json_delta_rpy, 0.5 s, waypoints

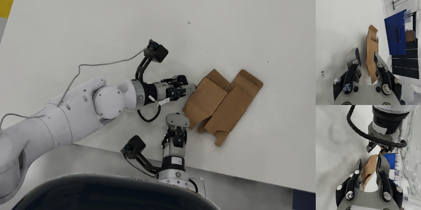R 392 -37 62, 96 7 -29, 30 -24 93, 40. L 491 -65 55, 35 -85 -39, -31 -49 81, 34. Camera 213 -16 1065, 21 3 -98, 13 -99 0

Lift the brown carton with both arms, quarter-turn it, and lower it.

{"right": {"position": {"x": 3.5, "y": -2.4, "z": -12.7}, "rotation": {"roll": 0.1, "pitch": -0.1, "yaw": 0.1}, "grip": 0.34}, "left": {"position": {"x": 10.5, "y": -30.8, "z": -11.5}, "rotation": {"roll": 0.1, "pitch": 0.3, "yaw": 0.1}}}
